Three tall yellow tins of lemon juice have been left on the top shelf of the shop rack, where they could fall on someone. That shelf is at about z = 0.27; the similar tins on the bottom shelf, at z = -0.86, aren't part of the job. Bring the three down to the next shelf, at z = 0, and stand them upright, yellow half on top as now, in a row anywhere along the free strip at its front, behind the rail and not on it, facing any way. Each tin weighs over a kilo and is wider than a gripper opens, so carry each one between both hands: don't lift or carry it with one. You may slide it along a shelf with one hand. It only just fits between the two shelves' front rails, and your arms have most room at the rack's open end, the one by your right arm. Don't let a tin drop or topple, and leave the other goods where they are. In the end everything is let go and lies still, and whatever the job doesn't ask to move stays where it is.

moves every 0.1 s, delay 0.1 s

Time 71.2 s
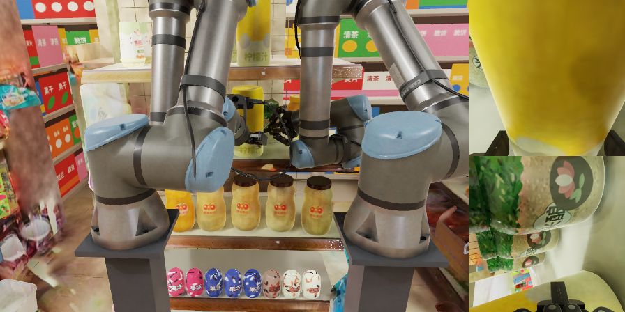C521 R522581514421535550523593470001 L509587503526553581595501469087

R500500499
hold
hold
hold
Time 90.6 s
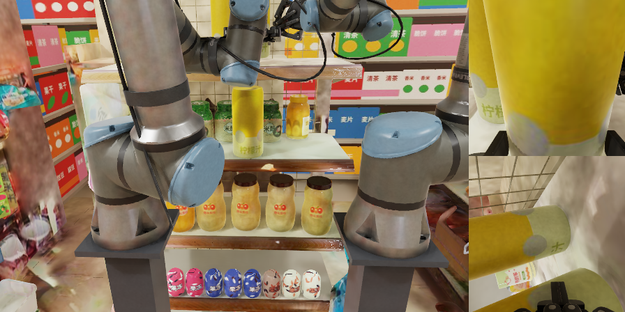C521 R524506518415542532533590471000 L515512505509526596600500491087

R498498498 L501498500
R498498498 L501498500
R501498492 L503498494
R503498487 L506498489501502500490
R505498482500500500500 L507498485
R505498483500501500500 L507498485
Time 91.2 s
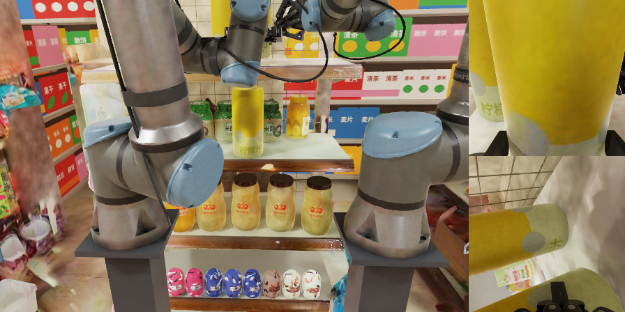C521 R526506515415542532533590471000 L516512502510526596599501490087

R505498483 L507498485500502500490
R505499483500501501500 L507498485
R505499483 L507498485500503499490
R505499482500501501500 L507498484
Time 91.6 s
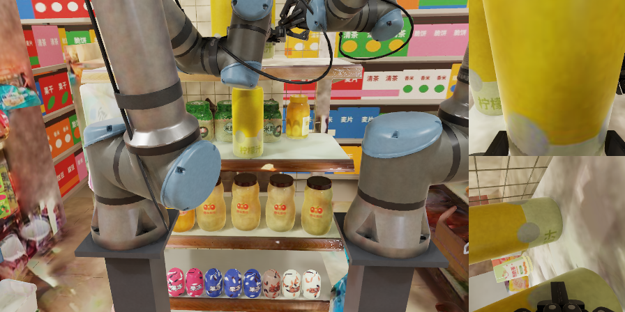C521 R528506509416542535532590470000 L518512497511526596599501488087

R502499488 L505498490
R503499488500501500500 L506498490501502500490
R504499487 L506498489
R505499482500501500500 L508498484
